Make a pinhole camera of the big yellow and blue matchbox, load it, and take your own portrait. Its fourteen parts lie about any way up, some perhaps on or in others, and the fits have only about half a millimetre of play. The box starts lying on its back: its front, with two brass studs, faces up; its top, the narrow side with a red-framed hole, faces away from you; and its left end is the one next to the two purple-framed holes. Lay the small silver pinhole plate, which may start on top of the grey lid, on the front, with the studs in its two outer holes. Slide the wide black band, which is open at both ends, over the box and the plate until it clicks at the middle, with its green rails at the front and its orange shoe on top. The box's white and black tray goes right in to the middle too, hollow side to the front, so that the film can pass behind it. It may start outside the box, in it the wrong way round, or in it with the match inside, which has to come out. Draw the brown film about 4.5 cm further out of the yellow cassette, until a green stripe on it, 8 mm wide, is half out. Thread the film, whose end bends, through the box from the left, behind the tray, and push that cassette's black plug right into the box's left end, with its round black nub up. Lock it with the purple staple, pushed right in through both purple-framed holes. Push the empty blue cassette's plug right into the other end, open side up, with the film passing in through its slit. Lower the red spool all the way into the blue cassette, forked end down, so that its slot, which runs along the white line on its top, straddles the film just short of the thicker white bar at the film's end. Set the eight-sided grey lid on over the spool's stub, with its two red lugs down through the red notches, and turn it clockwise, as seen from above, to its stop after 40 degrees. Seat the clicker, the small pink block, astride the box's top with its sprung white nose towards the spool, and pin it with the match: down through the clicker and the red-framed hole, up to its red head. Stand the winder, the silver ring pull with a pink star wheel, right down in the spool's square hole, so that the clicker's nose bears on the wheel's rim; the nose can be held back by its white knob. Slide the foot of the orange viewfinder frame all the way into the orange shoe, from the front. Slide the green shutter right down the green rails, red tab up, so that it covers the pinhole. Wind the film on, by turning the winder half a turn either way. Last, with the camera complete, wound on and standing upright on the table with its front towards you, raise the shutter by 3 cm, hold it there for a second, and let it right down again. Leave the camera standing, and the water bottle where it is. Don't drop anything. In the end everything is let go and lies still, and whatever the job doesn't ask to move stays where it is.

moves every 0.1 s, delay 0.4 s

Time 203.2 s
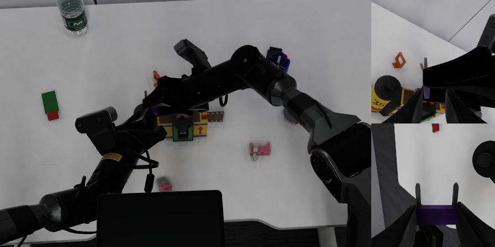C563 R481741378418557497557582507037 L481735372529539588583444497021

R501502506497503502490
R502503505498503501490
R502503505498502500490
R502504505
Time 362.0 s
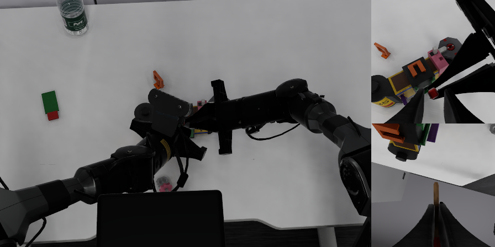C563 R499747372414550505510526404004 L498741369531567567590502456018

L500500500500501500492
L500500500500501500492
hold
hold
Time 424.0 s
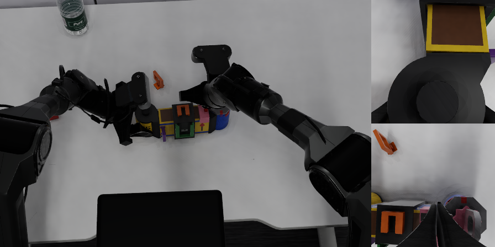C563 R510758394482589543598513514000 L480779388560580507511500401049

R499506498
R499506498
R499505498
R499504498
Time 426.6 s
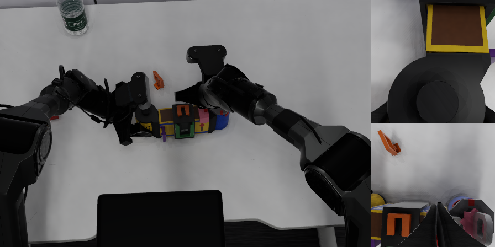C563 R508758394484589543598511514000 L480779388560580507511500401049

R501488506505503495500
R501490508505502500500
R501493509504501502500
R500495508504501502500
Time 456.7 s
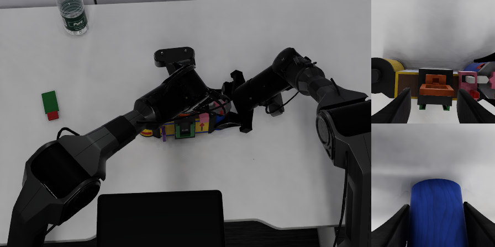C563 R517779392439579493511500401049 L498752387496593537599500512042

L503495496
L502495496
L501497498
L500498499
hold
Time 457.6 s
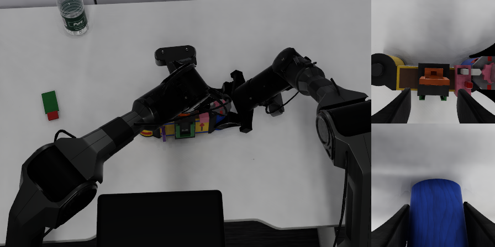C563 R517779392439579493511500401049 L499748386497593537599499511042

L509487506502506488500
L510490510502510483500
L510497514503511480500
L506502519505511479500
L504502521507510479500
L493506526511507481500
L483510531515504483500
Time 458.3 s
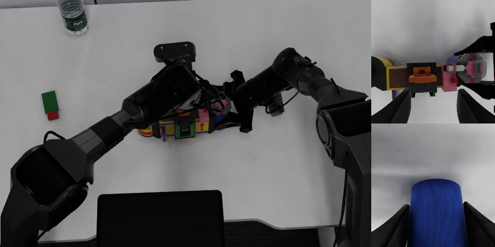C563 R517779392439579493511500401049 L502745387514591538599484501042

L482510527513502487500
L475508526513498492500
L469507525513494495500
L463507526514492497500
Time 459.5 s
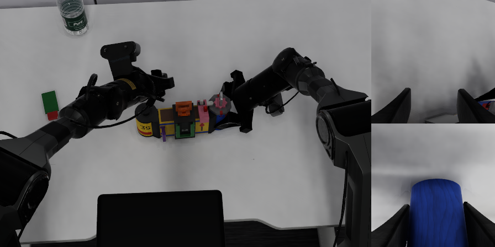C563 R517779392439579493511500401049 L481754403535569564592462491042

L463505508508491503500
L463507505507491504500
L460509501506491506500
L455512499506490507500
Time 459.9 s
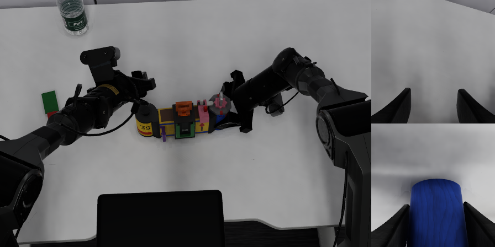C563 R517779392439579493511500401049 L469756405526564572594466497042

L463509500505491505500
L463509498504491506500
L460510495504491508500
L454513492504489510500
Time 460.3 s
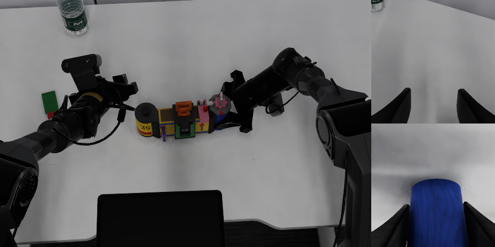C563 R517779392439579493511500401049 L460759405518562577595470502042

L463509494503491507500
L463509492502491508500
L461511489501491509500
L458513487501490510500
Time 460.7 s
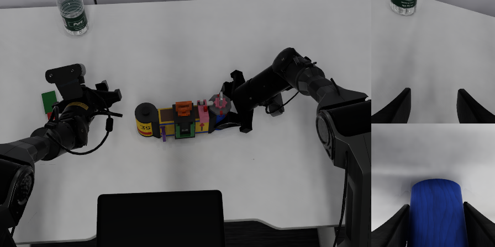C563 R517779392439579493511500401049 L447763402505561579597478511042

L464510489501491508500
L472512489499493507500
L478514488498495506500
L481516488497496505500
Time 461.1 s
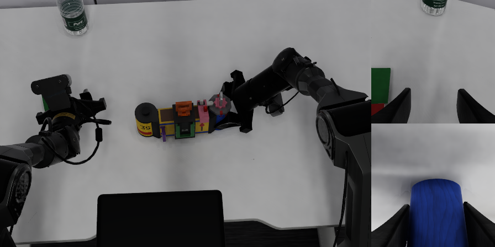C563 R517779392439579493511500401049 L437766398493560579597487518042

L483516489497497505500
L485515490497497504500
L486513491497497504500
L487512492498497504500
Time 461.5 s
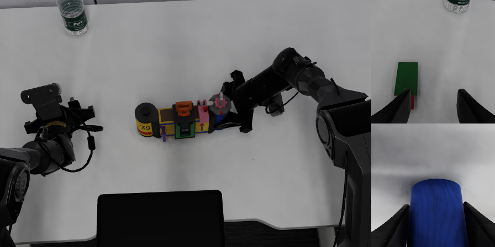C563 R517779392439579493511500401049 L431768395487561579597492523042

L487512493498497503500
L487512493498497503500
L488511493498497503500
L490509494498498503500
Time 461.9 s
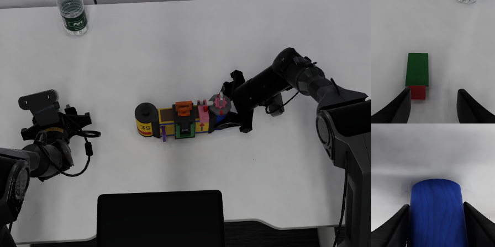C563 R517779392439579493511500401049 L429771393484562576597495524042

L491507496499498502500
L492507497499498502500
L492506497
L493506497
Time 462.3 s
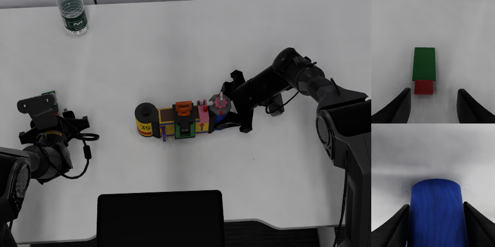C563 R517779392439579493511500401049 L427773391482563575597497525042

L493506497
L494505497
L496503498
L498501500
hold
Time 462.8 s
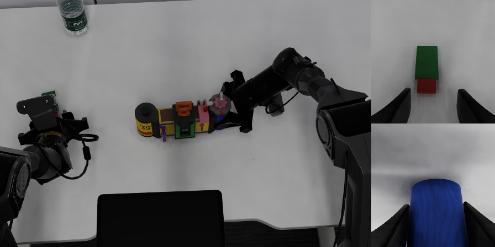C563 R517779392439579493511500401049 L426774391481564575597498526042

hold
hold
hold
L498505506
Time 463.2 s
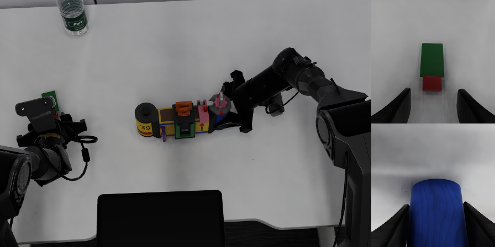C563 R517779392439579493511500401049 L425775390480564574596499527042

L497510511500499501500
L498509512
L500506513
L500505512
L500505512
L501503511
L501503510
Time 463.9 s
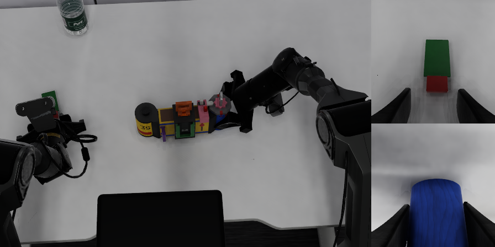C563 R517779392439579493511500401049 L424779392478565573596501528042

L501503510
L501503510
L501502509
L502499507
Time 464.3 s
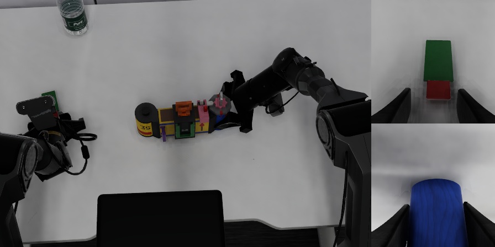C563 R517779392439579493511500401049 L423782394477565573596501529042

L502499505
L502499504
L502499504
L503499504
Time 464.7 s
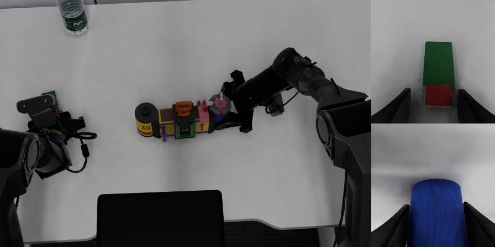C563 R517779392439579493511500401049 L422783396477564573596501529042

L503499503
L502499502
L502499502
L501499501
hold
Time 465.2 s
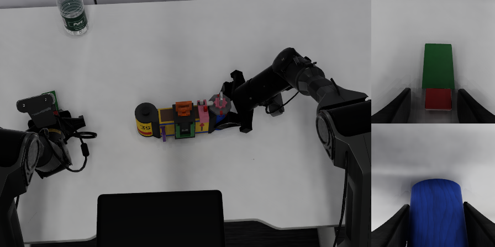C563 R517779392439579493511500401049 L422783396478564573596501529042

hold
hold
L500500500500500500470
L500500500500500500470
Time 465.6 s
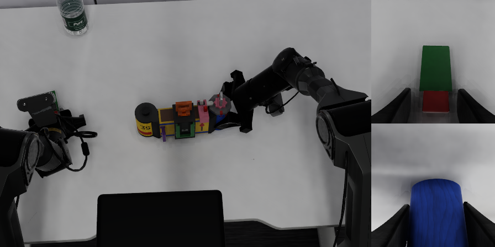C563 R517779392439579493511500401049 L423783397478564574596500528042

L500500500500500500484
L500500500500500500490
L500500500500500500490
L500500500500500500490
L500493500
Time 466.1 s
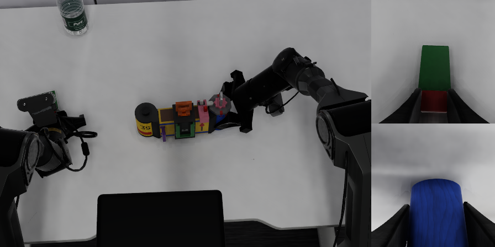C563 R517779392439579493511500401049 L423783397478564574596500528023

L500485500
L500479500
L500474500
L500481500
L500489500
L500495500
L500496501
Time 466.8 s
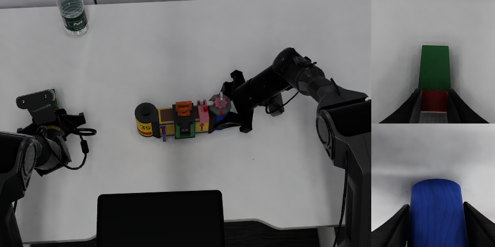C563 R517779392439579493511500401049 L423779397479564574596500527023

L500495501
L500495501
L500496501
L500497501
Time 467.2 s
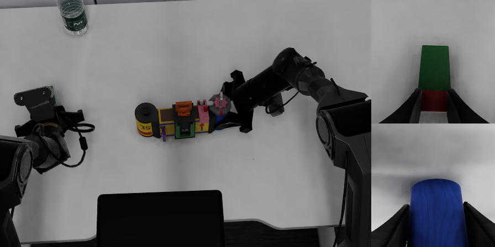C563 R517779392439579493511500401049 L423777397478564574596501528023

hold
hold
hold
hold
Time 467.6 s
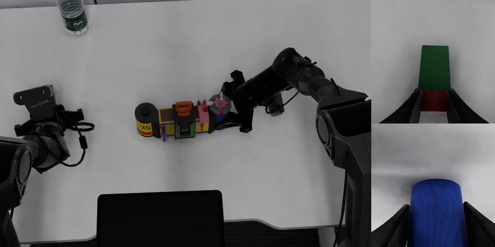C563 R517779392439579493511500401049 L423776397478564574596500528023

L506482511505502500490
L512465522510504499490
L522462524509509501490
L531469521507514503490
L533481514503515504490
L536485510501517505490
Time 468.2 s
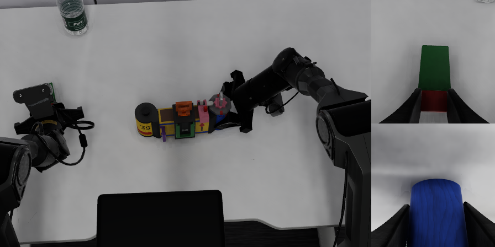C563 R517779392439579493511500401049 L423773399479562576596499527023

L540485509501519506490
L533487507501517506490
L535487505502518507490
L538485504502519508490
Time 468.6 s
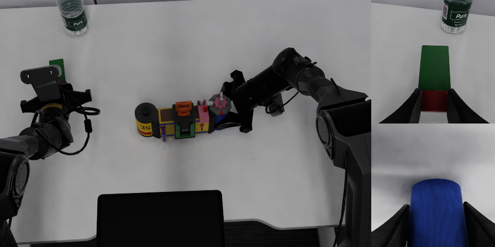C563 R517779392439579493511500401049 L432762407488555582599500514023

L532488503501515506490
L534487502502517508490
L537486501502519509490
L529489500502515507490
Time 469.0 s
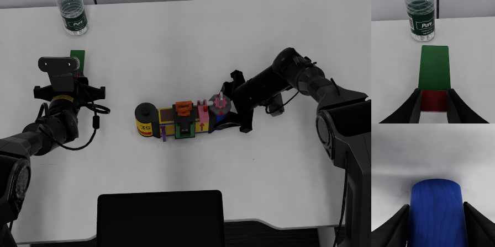C563 R517779392439579493511500401049 L443758409501554584600506495023

L530488499502515509490
L533486498502517510490
L538484497503520513490
L538484495503521514490
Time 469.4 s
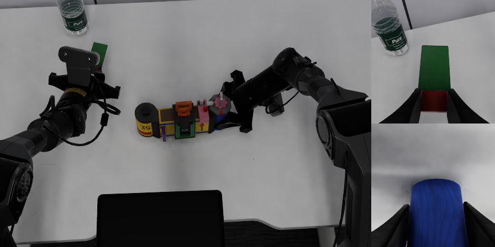C563 R517779392439579493511500401049 L453753411512553584596514477023

L537486493504521515490
L535488492504520516490
L534491490503520516490
L533492489503520516490
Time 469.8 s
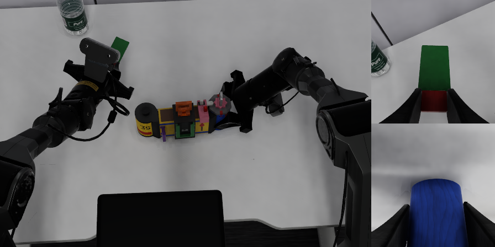C563 R517779392439579493511500401049 L463749411522554582588525460023

L532493487503519515490
L531494486503519515490
L530494485504520515490
L529494485504520515490
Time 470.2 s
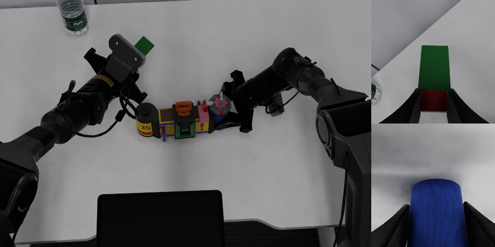C563 R517779392439579493511500401049 L474745409530556577571541443023

L520496489503514510490
L518496489503513509490
L517497490502512508490
L518496489502512508490
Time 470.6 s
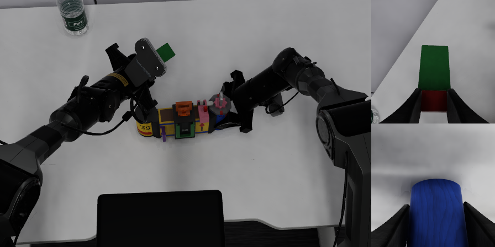C563 R517779392439579493511500401049 L483743405537559571549553431023

L513497492502508505490
L511498493502507505490
L510498493502507505490
L510498493502507505490
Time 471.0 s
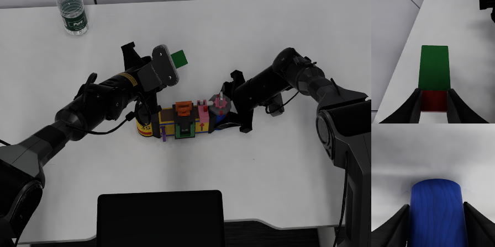C563 R517779392439579493511500401049 L489742402541561567533559426023

L510498493502507505490
L510497493502507505490
L510497493502507505490
L508498495501505503490
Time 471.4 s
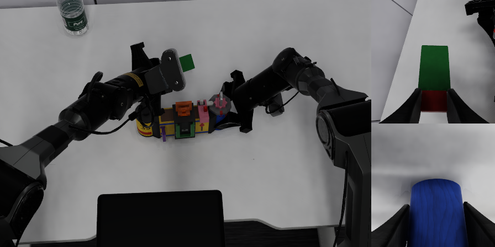C563 R517779392439579493511500401049 L491742400543563565525561425023

L505499497501503502490
L503499498
L503500498
L503500498
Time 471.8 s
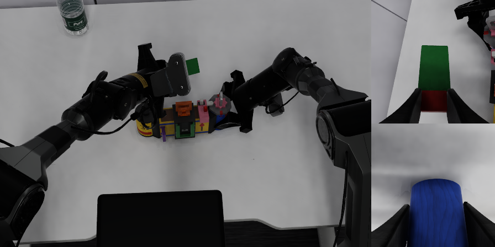C563 R517779392439579493511500401049 L494741399544563564518563425023

L503500498
L502500498
hold
hold
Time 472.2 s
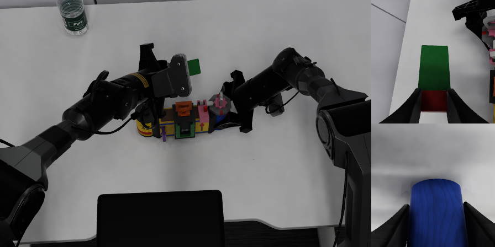C563 R517779392439579493511500401049 L494741399544564563516564425023

hold
L507498495502506505490
L513496489503512509490
L517494485505517513490
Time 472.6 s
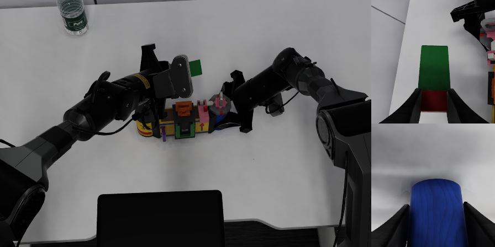C563 R517779392439579493511500401049 L495741398544564563516564425023

L517494484506519515490
L515494484507518516490
L513494484507517517490
L510494485508516518490
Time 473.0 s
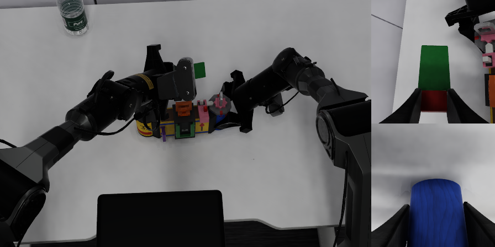C563 R517779392439579493511500401049 L498740396546566560504566425023

L508494487508516519490
L505494488508516519490
L504495489508515519490
L502498490508514519490
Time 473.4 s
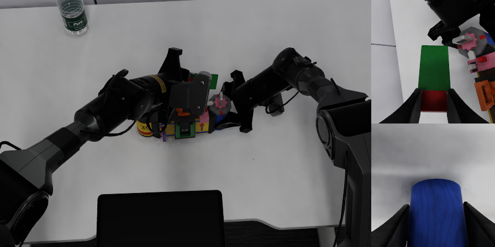C563 R517779392439579493511500401049 L503738391546569556481569430023

L501499491508514520490
L499503492508513521490
L497506493508513522490
L496510494507512522490
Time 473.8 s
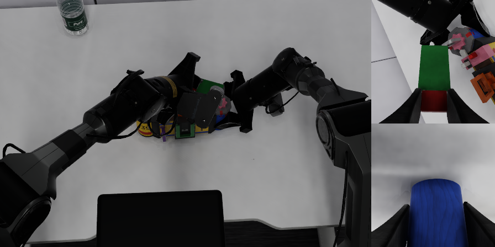C563 R517779392439579493511500401049 L506735387540574554453567443023

L495512495506512523490
L494514496506511523490
L494515496506511524490
L493515498505511524490
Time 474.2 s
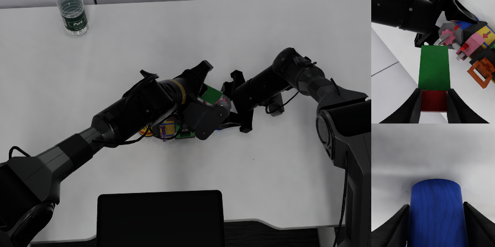C563 R517779392439579493511500401049 L506734384533576555434561456023

L492515498505511525490
L492514499505510525490
L492513499506510525490
L492511500506510524490
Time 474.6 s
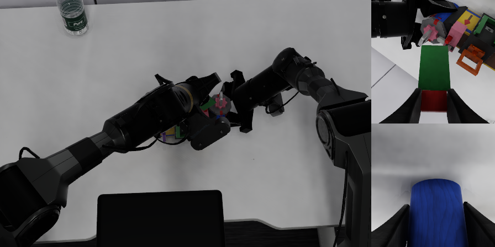C563 R517779392439579493511500401049 L504736382520579558415544470023

L491509500506510524490
L492513500503507519490
L493518500501504514490
L494521500499502510490
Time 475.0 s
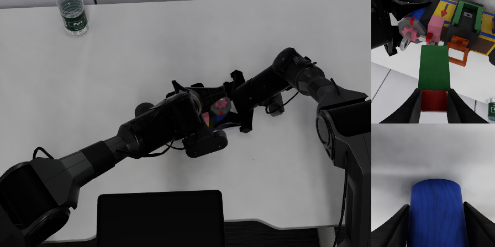C563 R517779392439579493511500401049 L502738381508579561404523482023

L494521499498501508490
L494521498497501507490
L494521498497501507490
L494520498497501507490
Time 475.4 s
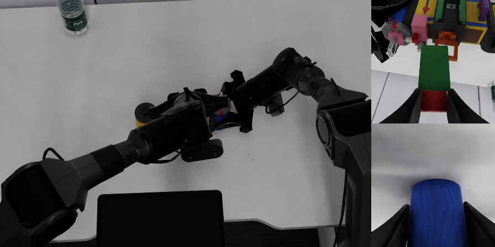C563 R517779392439579493511500401049 L501739381501578563401511489023

L494521498497501507490
L495519498498501506490
L495516498498501506490
L496513499499501505490
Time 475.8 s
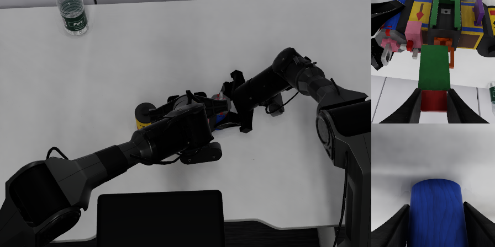C563 R517779392439579493511500401049 L501743381499578562401507489023

L496511499499500504490
L496511499499500504490
L496511499498500504490
L497509499498501503490
